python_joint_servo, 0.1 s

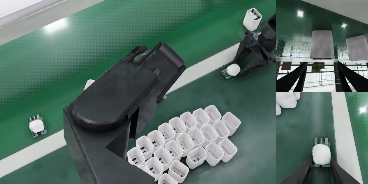R joints -50 39 63 -45 11 69 -35, 457 -282 16, 0 71 -71, 100 -1 -1, 33. L joints 70 4 -107 52 -28 -64 -25, 588 16 66, 66 24 -71, -35 94 0, 57. Camera 121 226 915, 40 -23 -89, -49 -87 0
right.servo_j([-0.873, 0.673, 1.102, -0.788, 0.200, 1.201, -0.618])
right.gripper.move(0.033)
left.servo_j([1.228, 0.062, -1.866, 0.914, -0.490, -1.121, -0.441])
left.gripper.move(0.057)

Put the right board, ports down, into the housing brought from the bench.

right.gripper.move(0.024)
left.servo_j([1.251, 0.045, -1.853, 0.957, -0.476, -1.148, -0.446])
left.gripper.move(0.058)
